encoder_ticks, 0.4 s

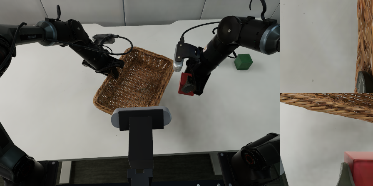R joints 23 80 -51 17 55 -63, 230 -157 189, 5 30 -95, 97 -26 -3, 49. L joints -24 106 -65 -33 44 21, 316 77 132, 4 -44 -90, -42 -83 38, 14. Camera -136 6 708, 54 -3 -84, -5 -100 0
2306,2955,1473,2236,2677,1337,49,1775,3253,1309,1674,2545,2291,14

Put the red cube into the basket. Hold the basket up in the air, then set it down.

2319,2946,1419,2217,2725,1375,5,1778,3240,1303,1667,2562,2291,0
